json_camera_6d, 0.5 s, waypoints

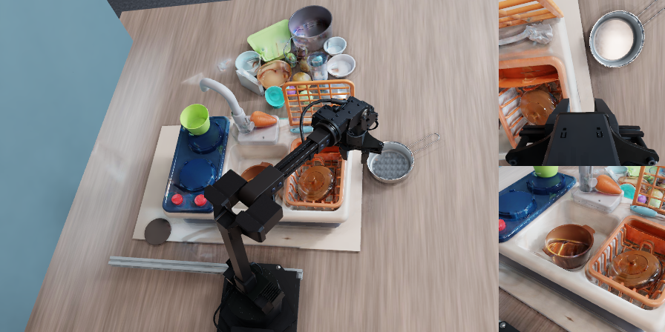R 206 -22 922, 19 45 87, 94 19 -30, 29. Camera 976, -25 -48 -84
{"arm": {"position": [0.206, -0.022, 0.922], "rotation": [0.298, -0.871, 0.391, 0.936, 0.187, -0.298], "gripper": 0.029}}

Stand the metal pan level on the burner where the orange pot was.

{"arm": {"position": [0.312, -0.049, 0.933], "rotation": [0.332, -0.867, 0.371, 0.926, 0.225, -0.302], "gripper": 0.028}}
